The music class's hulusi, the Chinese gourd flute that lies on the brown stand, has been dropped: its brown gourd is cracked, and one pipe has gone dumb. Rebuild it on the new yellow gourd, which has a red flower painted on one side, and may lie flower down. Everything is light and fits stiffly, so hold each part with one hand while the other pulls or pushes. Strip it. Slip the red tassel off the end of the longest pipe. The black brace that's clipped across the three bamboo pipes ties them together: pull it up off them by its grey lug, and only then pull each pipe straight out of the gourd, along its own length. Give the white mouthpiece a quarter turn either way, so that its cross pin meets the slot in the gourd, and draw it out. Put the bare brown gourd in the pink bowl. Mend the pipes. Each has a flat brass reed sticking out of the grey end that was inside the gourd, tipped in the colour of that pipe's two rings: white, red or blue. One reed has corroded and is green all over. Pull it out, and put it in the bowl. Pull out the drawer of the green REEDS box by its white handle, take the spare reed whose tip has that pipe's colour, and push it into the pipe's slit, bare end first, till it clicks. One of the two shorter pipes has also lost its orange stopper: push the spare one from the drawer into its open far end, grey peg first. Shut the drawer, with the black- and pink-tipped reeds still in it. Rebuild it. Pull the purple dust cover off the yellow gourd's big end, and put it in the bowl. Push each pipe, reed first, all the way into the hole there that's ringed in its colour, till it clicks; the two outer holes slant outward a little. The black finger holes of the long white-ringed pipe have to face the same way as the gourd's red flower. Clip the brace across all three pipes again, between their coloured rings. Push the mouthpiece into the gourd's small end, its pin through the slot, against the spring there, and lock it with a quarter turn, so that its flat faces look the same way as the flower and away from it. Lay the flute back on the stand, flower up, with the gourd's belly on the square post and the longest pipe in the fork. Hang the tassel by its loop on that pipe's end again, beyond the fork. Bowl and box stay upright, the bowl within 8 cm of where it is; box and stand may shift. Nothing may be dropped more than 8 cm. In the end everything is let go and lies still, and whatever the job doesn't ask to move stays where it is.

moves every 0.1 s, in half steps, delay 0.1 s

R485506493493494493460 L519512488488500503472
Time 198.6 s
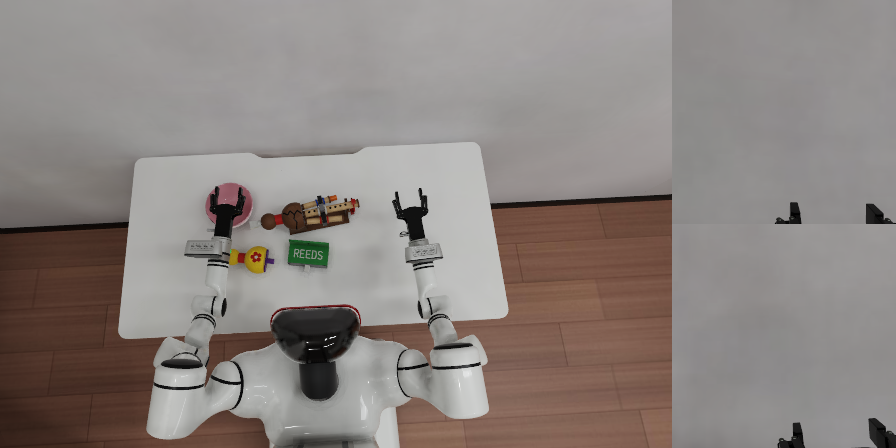C573 R549784367486495599599495514062e565748250 L419781368506496600600496494062e414746247

R471512485485486487460 L538524477475500506472
R462514478481480484473 L551526467470502503484
R458516476480480482492 L556528463468502503500
R471510483487486489500 L539516473480502502500
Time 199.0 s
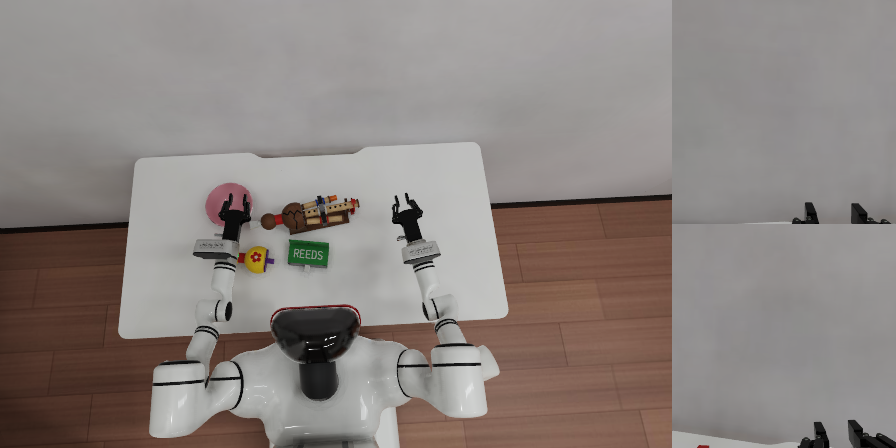C573 R543787364476508597596489525023e571746244 L426787363506514599600500494035e416747236

R471510483487484489500 L533514473478500502500
R464518479482480482500 L542524462467500505500
R471510483489486487500 L535512473478498500500
R469510483489484489500 L529510473480498500500
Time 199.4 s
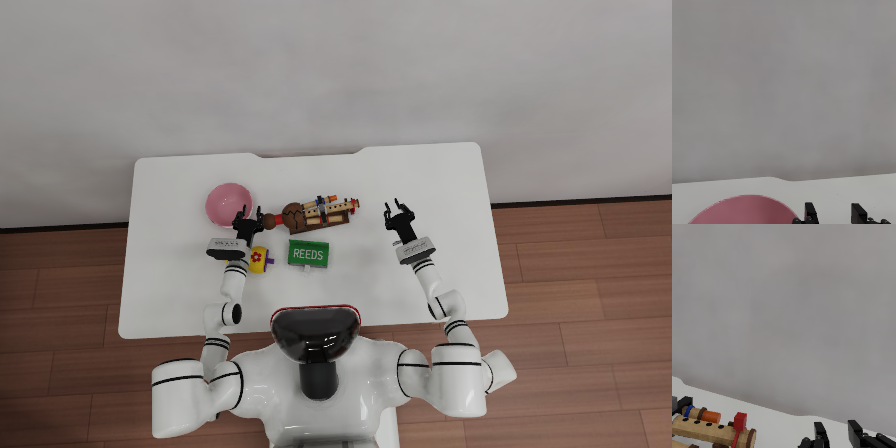C573 R537790360466521592591483538023e578743242 L435791356506533594600501493035e424748227

R462520478481478484500 L540520460470498503500
R471510485489484489500 L531510471479500508500
R469508485489484489500 L535506471479502508500
R462518478483478484500 L542522458468500503500
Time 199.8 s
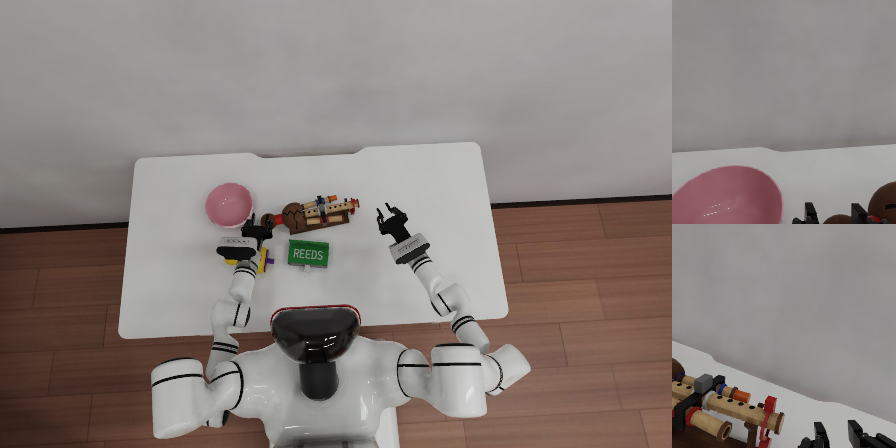C573 R530793357458533585584480550023e585738245 L441795350504549587600502494035e428748225

R469506485489482489500 L537508471480504504500
R471510485489482489500 L535510471480502504500
R464516479485478487500 L542520458470500503500e484506545
R471510485489482489500 L539508470480502502500
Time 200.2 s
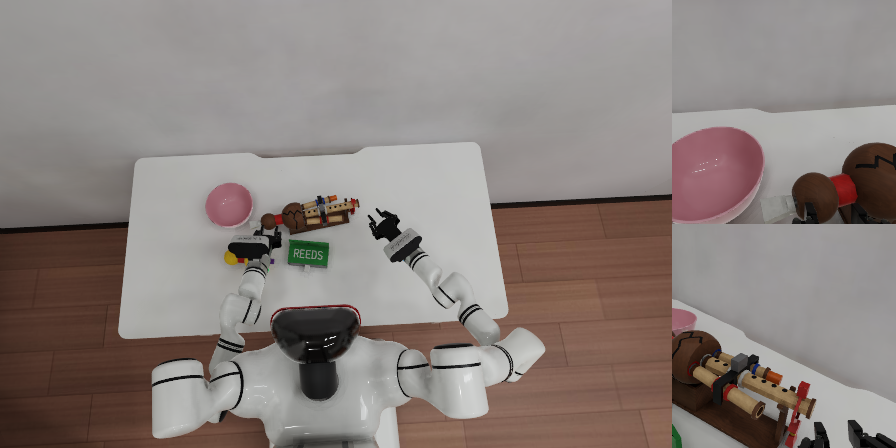C573 R524796353450545574575479563023e592732253 L449799342503566575600502494035e427748229

R469510483489482489500 L535510469480504504500
R464516479485476489500 L542520456470500503500e490502567
R471510485491480491500 L541510470478502500500e484500563
R475512488491482489500 L533514469480504504500
